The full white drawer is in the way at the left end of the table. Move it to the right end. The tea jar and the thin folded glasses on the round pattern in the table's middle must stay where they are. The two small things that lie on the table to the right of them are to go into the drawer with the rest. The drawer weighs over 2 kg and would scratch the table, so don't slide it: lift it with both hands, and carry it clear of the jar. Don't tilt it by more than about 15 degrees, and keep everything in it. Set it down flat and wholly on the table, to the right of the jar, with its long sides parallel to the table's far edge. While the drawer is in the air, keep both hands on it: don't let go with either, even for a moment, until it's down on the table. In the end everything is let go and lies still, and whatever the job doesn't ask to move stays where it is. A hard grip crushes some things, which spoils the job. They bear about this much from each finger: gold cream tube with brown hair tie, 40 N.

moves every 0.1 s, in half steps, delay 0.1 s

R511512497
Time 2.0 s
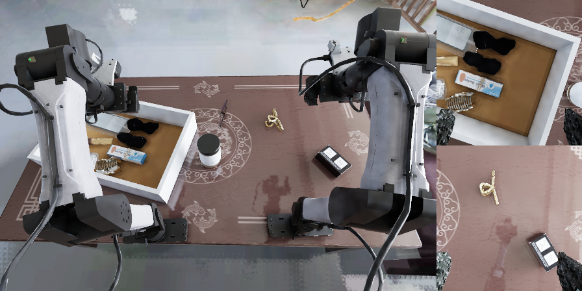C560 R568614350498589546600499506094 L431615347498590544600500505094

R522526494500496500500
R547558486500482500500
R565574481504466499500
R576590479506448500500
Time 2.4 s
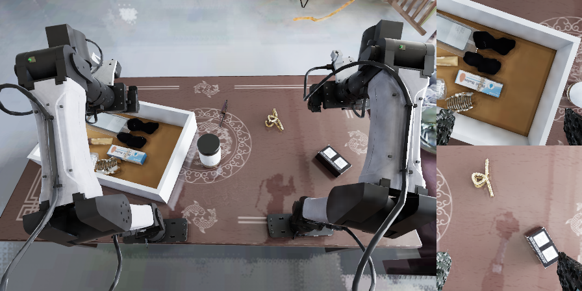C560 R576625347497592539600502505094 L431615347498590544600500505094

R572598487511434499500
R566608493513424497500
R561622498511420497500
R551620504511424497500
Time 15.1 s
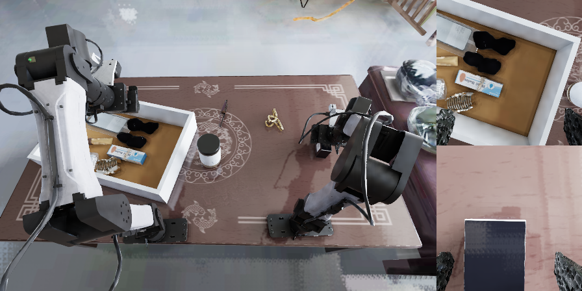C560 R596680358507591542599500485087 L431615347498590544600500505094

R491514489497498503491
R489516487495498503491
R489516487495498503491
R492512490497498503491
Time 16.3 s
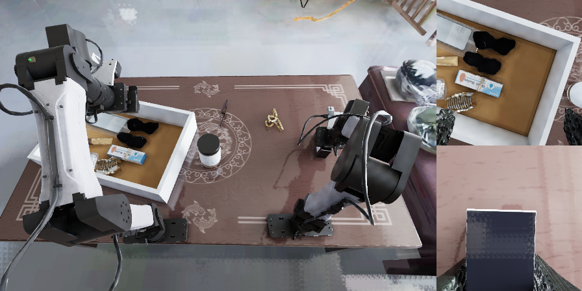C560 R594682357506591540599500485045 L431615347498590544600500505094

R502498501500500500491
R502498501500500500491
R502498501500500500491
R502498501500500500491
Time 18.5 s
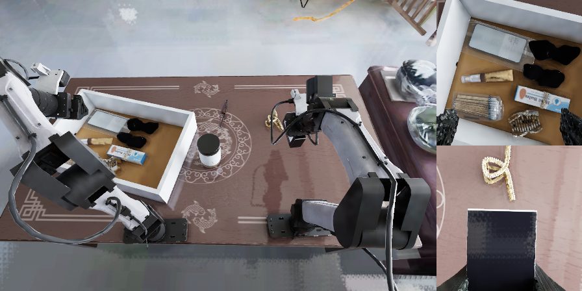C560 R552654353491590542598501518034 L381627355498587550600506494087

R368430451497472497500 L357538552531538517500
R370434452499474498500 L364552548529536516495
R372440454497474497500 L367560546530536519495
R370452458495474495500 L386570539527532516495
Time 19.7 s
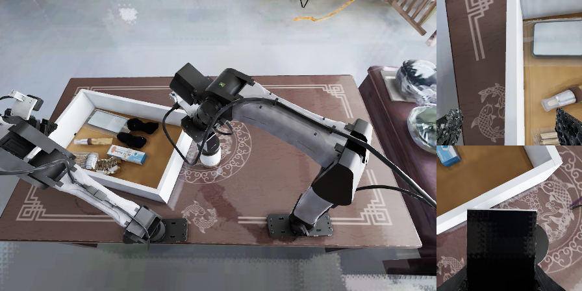C560 R474633337467591526565502576034 L343652363501577564594521473080

R358496467502462494500 L498496508509504498500
R361504464502460494500 L496498507507504498500
R361508462500456494500 L497502503
R380548461498456491500 L498504501
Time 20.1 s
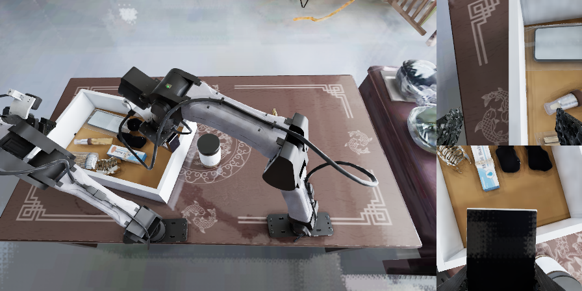C560 R446633334461590521549501587034 L343651365502575567594522472080

R401586460498456491500 L502504499
R454636464495464486500 L505500497
R475654477498470491500 L505500497
R482656489502480501500 L505500497
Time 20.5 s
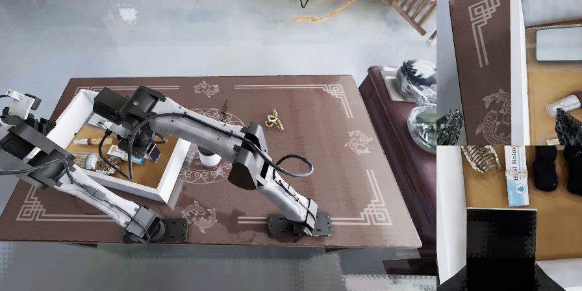C560 R437656329469595510533501594034 L342652365503574567594521472080

R469618500508486517500 L505502497
R460564503509492527500 L503500497
R460536503509494527500 L505500497
R460510503510496525500 L502502499
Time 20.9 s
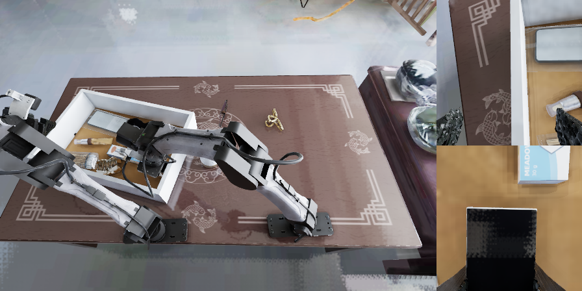C560 R438681328471595508530501595034 L342652365503574567594521472080

R464498504508496523500 L502500499
R475494499506496516500
R485492494504496509500
R491490493502496507500
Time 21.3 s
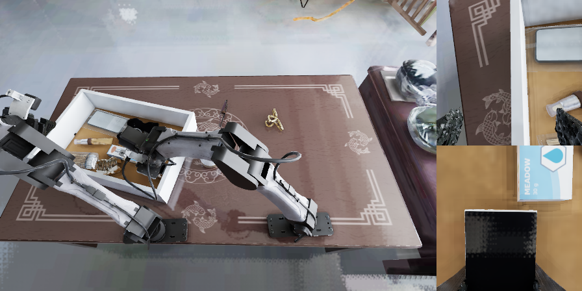C560 R434682329464593510530501595035 L342652365503574567594521472080

R491490493502496507500
R491490493502496507500
R491490493502496507500
R491490493502496507500
R491490493503496505500
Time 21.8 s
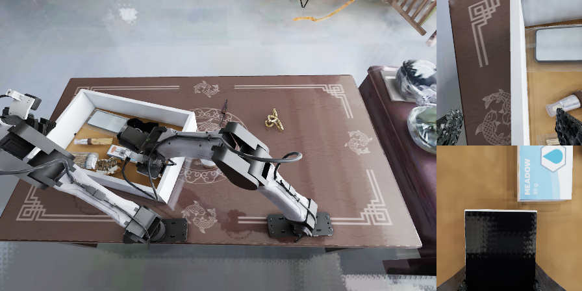C560 R434681329463592511529501596035 L343652365503574567594521472080

R491492493
R493492496
R499494498
R503494503
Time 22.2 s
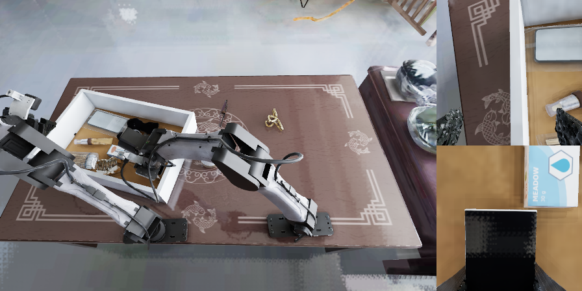C560 R432681328461591511527500596035 L343652365503574567594521472080

R505494505
R505494505
R505494504
R505494504
R505494504
R505496504
R503496503
R504496501
R504496501
R504496501
R502496501
R502496501
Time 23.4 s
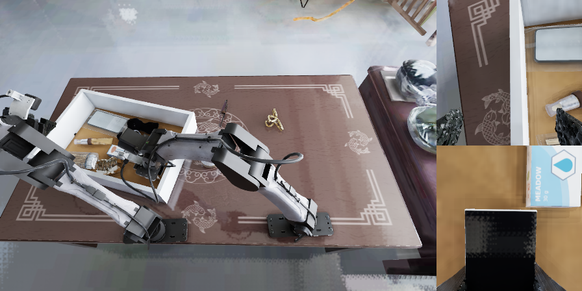C560 R433681328462592510527500596035 L343652365503574567594521472080

R499496502
R498494501
R498496501
R498496501
R498496501501500502515
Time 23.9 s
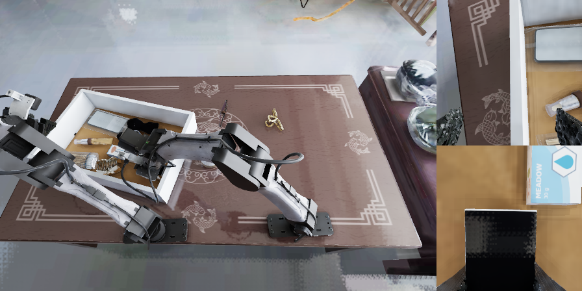C560 R433681327462592510527501596035 L343652365503574567594521472080

R498496501501500502515
R498498501499500502510
R498504501
R498508499
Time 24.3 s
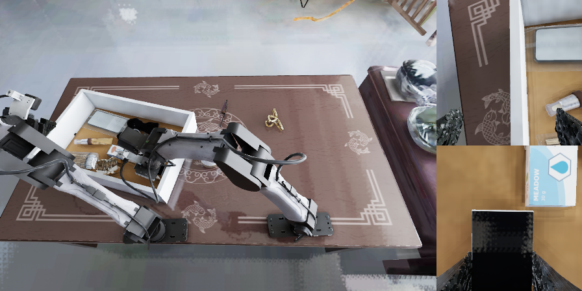C560 R433679328461591511527500596049 L343652365503574567594521472080

R498508499
R503490503
R507472504
R520426510
R536386514
R563356526500504500500
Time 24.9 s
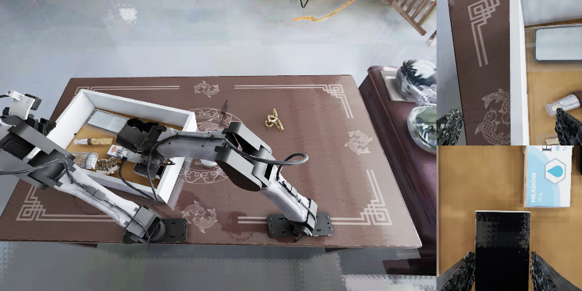C560 R433673329461591511527500596049 L343652365503574567594521472080

R585348532498508499500
R618376539497518495500
R633408543496528493500
R653452548492536490506
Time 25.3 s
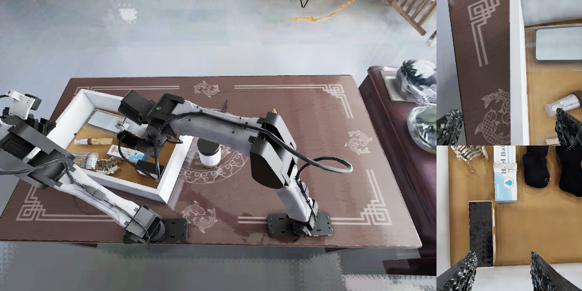C560 R446645337455588518535499594049 L343652365503574567594521472080

R664486551491544487506
R669514557491548489508
R666524560492550492506
R661526563495552495509
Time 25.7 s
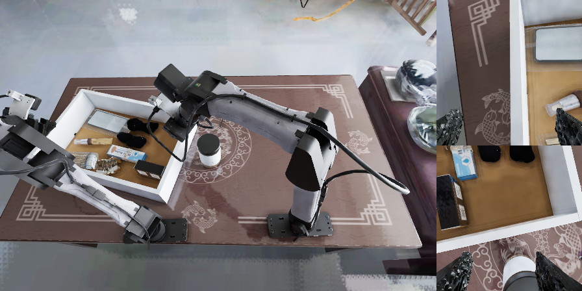C560 R472641346462589525554500584060 L343652365503574567594521472080

R652518567499550498506
R646518571502550501509
R643520575503550503506
R641530574505550504509
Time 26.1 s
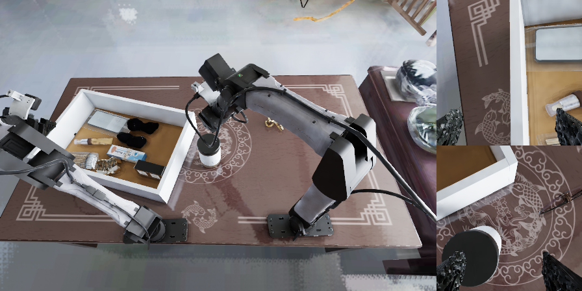C560 R498642357471590533574499568072 L343652365503574567594521472080

R639536576505548504506
R637542575505546504509
R635548576505546505506
R631556573507544506509
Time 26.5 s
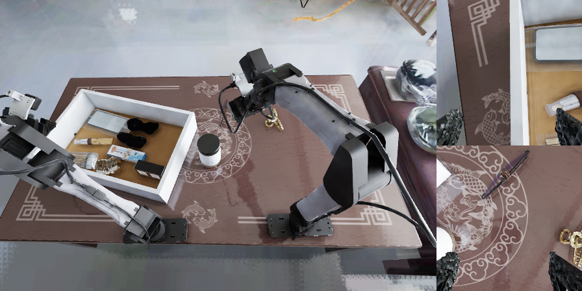C560 R523647368481589540590499544083 L343652365503574567594521472080

R628562570507542504506
R614566567507532504509
R604568566507524504506
R574570556503512505500
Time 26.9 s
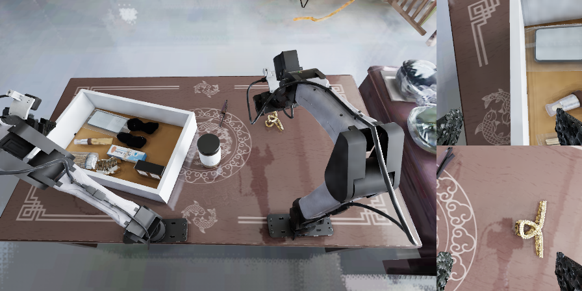C560 R545653378490587548597499522094 L343652365503574567594521472080

R550568543
R518552526
R502538515
R494534507
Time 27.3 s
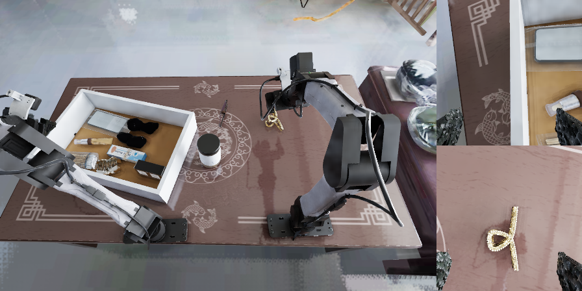C560 R552657382491587549598499519094 L343652365503574567594521472080

R493536504
R495538503
R496538501495498503500
R496534499494500500500
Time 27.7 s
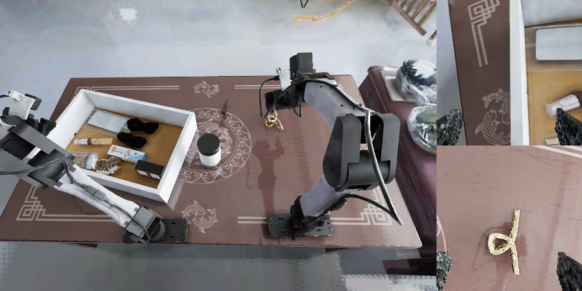C560 R552659383490587549598500521094 L343652365503574567594521472080

R498520499
R499506504
hold
hold
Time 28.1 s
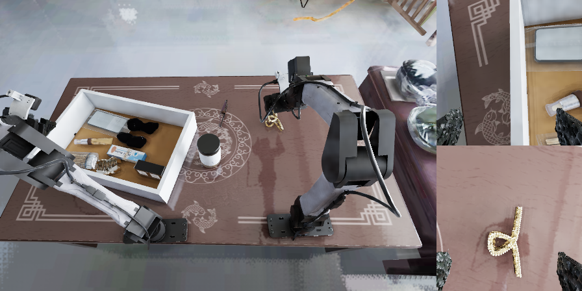C560 R552662383490587548598500521094 L343652365503574567594521472080

hold
hold
R500514506502500501500
R500526516504502501500
R497564518
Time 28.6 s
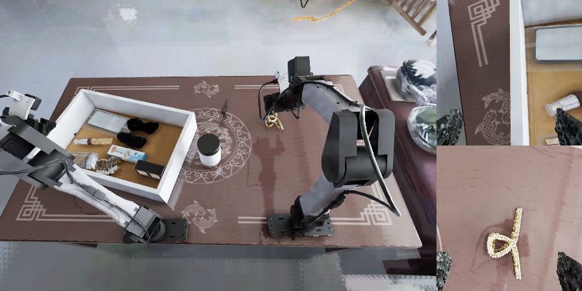C560 R552663384490587548598500521094 L343652365503574567594521472080

R495592517
R497594512
R497576512
R496546513508500500500
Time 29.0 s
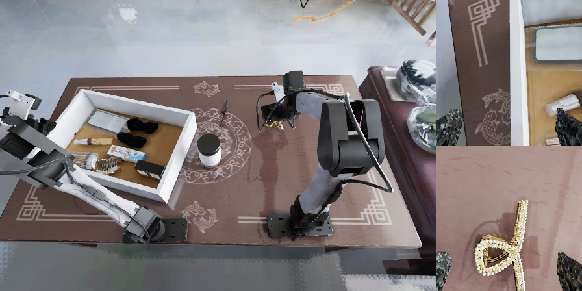C560 R552680383490589544598501521094 L343652365503574567594521472080

R496530513508500502500
R497514512506500502495
R496506507504500501495
R495500503502500501491
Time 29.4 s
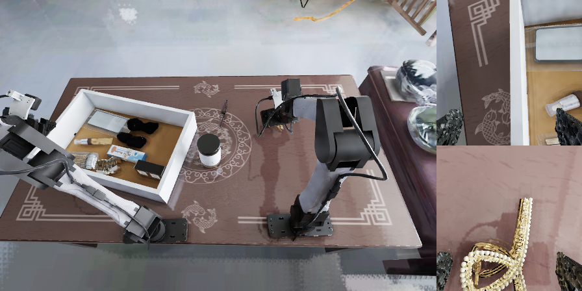C560 R552684384490588547598500521090 L343652365503574567594521472080

R496500501502500501491
R496502499499500502491
R497502497499500502491
R497502497499500502491
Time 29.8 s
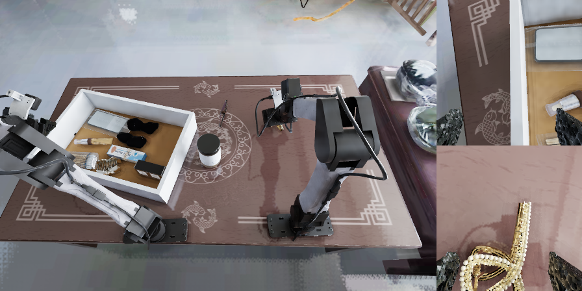C560 R552683385490587548598500521076 L343652365503574567594521472080

R497502497499500502491
R496500499499500502491
R496498499500500500491
R496498501500502500491
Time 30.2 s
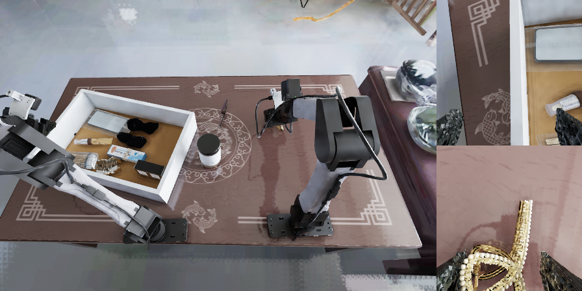C560 R552684385490587547598500521062 L343652365503574567594521472080

R498498501500502500491
R498498499500500500491
R500498500500500500491
R500498500500500500491
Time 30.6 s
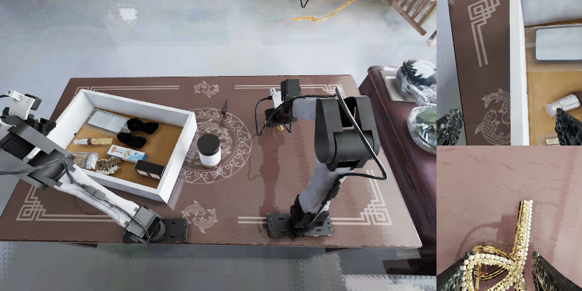C560 R552684385490587547598501521050 L343652365503574567594521472080

R500498500500500500491
R500500500500500500495
R500498500500500500495
R500500500500500500495
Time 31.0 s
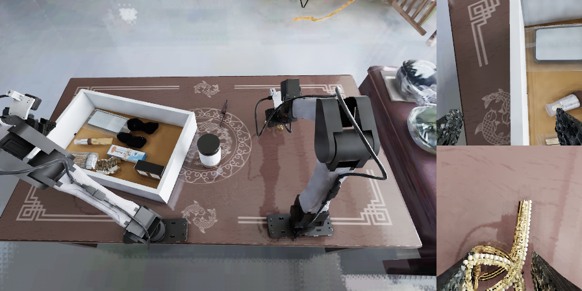C560 R552684385490587547598501521050 L343652365503574567594521472080

R500500500500500500506
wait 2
R496482499
R492464498
R465428492
R440394485
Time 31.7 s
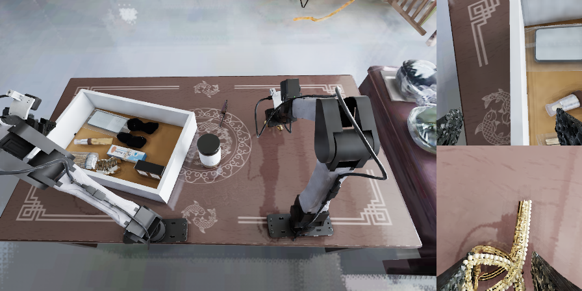C560 R550683384489588546598501521050 L343652365503574567594521472080

R412368480502490499500
R400362472504482499500
R395382461499474496500
R393402450495470495500
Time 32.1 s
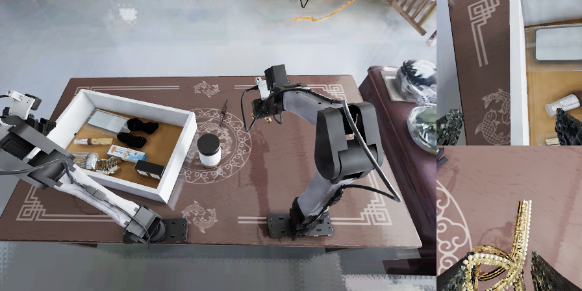C560 R531664383481586548594502533050 L343652365503574567594521472080

R390414447493466494500
R388414448495464495500
R385416450498464493500
R381424451498462493500
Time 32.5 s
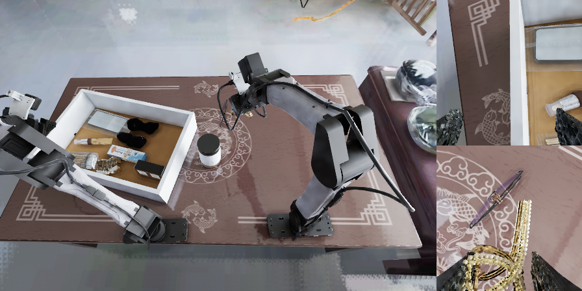C560 R508650376471585544585502552050 L343652365503574567594521472080

R379444450494460492500
R380464453492460490500
R378474452493458488500
R375476451495458488500
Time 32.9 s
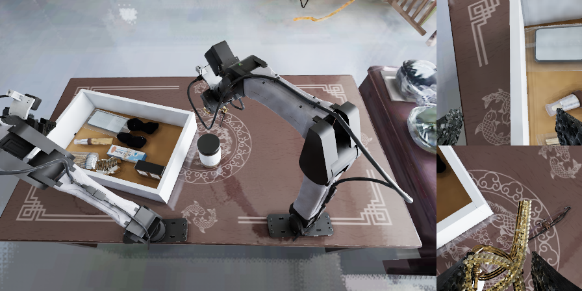C560 R485641370462585537572502569050 L343652365503574567594521472080

R371482450497456489500
R369490449496454491500
R371508450494454490500
R371520450494452490500
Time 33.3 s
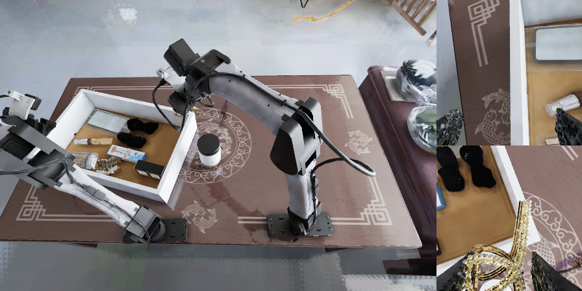C560 R459637364455585528555501584050 L343652365503574567594521472080

R387556452495452488500
R401588454497452489500
R438626462495462488500
R458644478498470491500
